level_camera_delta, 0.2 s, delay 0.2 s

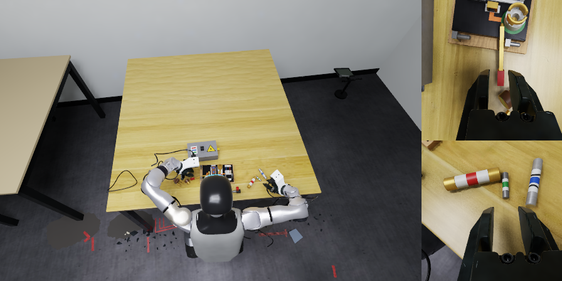R 286 1143 446, -53 63 57, 74 1 67, 25. L -111 1116 489, 50 86 7, 13 0 -99, 20. Camera 1181, -1 85 53, 100 1 0

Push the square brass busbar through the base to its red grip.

R500500500500500500501 L485506492498497507501
